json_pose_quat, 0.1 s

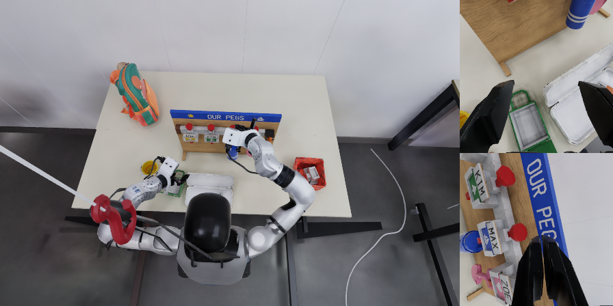R 383 -56 321, 76 45 -47, 60 -22 77, 0. L 272 154 163, 66 -44 -62, -57 -82 -2, 65. Camera -107 -45 1069, 46 1 -89, 4 -100 1
{"right": {"position": [0.383, -0.056, 0.321], "rotation": [0.132, 0.601, 0.612, 0.497], "gripper": 0.000}, "left": {"position": [0.272, 0.154, 0.163], "rotation": [0.122, 0.857, -0.272, 0.421], "gripper": 0.065}}

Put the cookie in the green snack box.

{"right": {"rotation": [0.132, 0.600, 0.613, 0.497]}, "left": {"position": [0.262, 0.199, 0.170], "rotation": [0.109, 0.860, -0.298, 0.400]}}
